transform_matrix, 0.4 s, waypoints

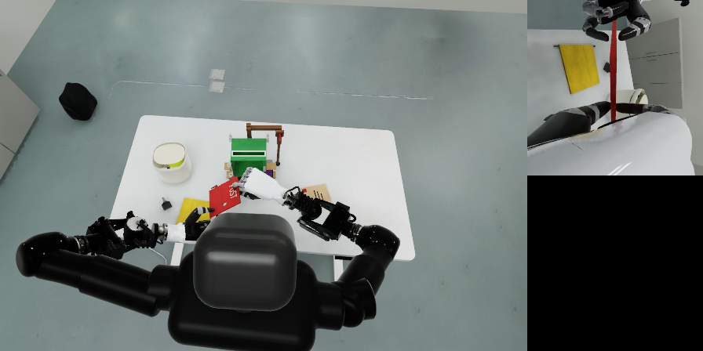R 348 73 175, -3 87 -49, 22 48 85, 4, tips -24 141 198, -32 165 213, -39 127 163, -60 130 156, -82 134 150. L 277 132 158, 76 -62 20, -20 -51 -83, 14, tips 28 120 189, 30 171 199, 37 127 148, 58 132 141, 79 136 135. Camera -81 -48 1099, 47 2 -88, 4 -100 -1
right matrix: -0.976 0.217 -0.025 0.348 0.085 0.483 0.872 0.073 0.201 0.849 -0.489 0.175; gripper: 0.004; thumb: -0.024 0.141 0.198; index: -0.032 0.165 0.213; middle: -0.039 0.127 0.163; ring: -0.060 0.130 0.156; little: -0.082 0.134 0.150
left matrix: -0.622 -0.205 0.755 0.277 -0.589 -0.514 -0.624 0.132 0.516 -0.833 0.199 0.158; gripper: 0.014; thumb: 0.028 0.120 0.189; index: 0.030 0.171 0.199; middle: 0.037 0.127 0.148; ring: 0.058 0.132 0.141; little: 0.079 0.136 0.135

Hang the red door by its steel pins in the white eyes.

right matrix: -0.976 0.217 -0.020 0.347 0.089 0.482 0.871 0.073 0.199 0.849 -0.490 0.176; gripper: 0.000; thumb: -0.024 0.141 0.197
left matrix: -0.633 -0.206 0.746 0.273 -0.584 -0.506 -0.635 0.135 0.508 -0.838 0.200 0.157; gripper: 0.020
